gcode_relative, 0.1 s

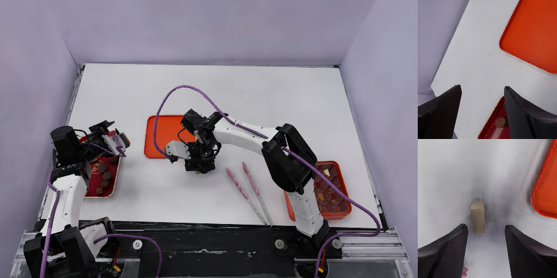R 264 23 30, -8 34 -94, 97 23 0, 43. L 317 289 168, 77 -56 -30, -59 -45 -68, 50. Camera -186 -1 951, 52 0 -86, -1 -100 0

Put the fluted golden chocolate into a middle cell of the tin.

T1 G91 G1 X0.3 Y-0.2 Z-0.6 A0.0 B0.0 C0.0 S43.2
T2 G91 G1 X0.0 Y0.0 Z0.0 A0.1 B-0.2 C-0.1 S49.6
